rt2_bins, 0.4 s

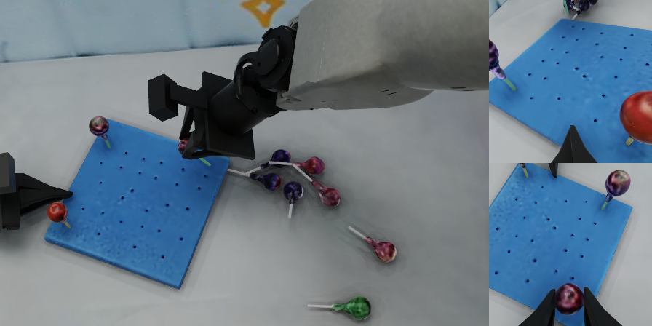R 530 112 98, 3 60 -80, 100 1 4, 23. L 506 292 27, 14 -89 -43, -99 -9 -14, 0. Camera 159 73 770, 45 -4 -89, -9 -100 0

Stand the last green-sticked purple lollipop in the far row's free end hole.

0 126 129 122 128 128 128 232 128 128 128 128 128 128 255
